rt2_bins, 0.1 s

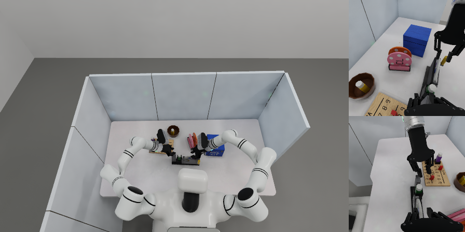R 369 -42 146, 1 58 -81, 100 -5 -2, 25. L 400 86 129, 20 -59 -78, -94 -35 2, 29. Camera -181 45 1381, 57 3 -82, 2 -100 -2

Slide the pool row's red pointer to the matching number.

0 129 130 130 126 127 130 149 130 129 128 130 128 142 133
